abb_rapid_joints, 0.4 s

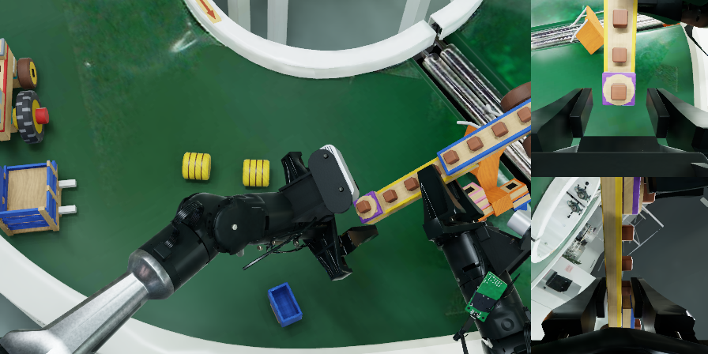R joints 18 91 -44 -16 -45 64, 422 -105 242, 86 50 6, -37 53 76, 27. L joints -33 99 -80 -41 32 53, 376 -28 192, 45 -68 -58, -85 -52 -5, 50. Camera 10 22 1019, 42 9 -90, 20 -98 0
T_ROB_R: MoveAbsJ [18.4,90.6,-43.5,-15.7,-45.3,64.2], vmax, fine, tool0;
T_ROB_R: g_MoveTo 26.5;
T_ROB_L: MoveAbsJ [-32.5,99.4,-79.6,-40.7,32.0,53.5], vmax, fine, tool0;
T_ROB_L: g_MoveTo 50.5;

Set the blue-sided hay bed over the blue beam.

T_ROB_R: MoveAbsJ [18.9,90.9,-43.5,-16.3,-45.2,64.8], vmax, fine, tool0;
T_ROB_R: g_MoveTo 0.0;
T_ROB_L: MoveAbsJ [-29.0,93.5,-76.9,-37.3,36.9,47.1], vmax, fine, tool0;
T_ROB_L: g_MoveTo 51.0;
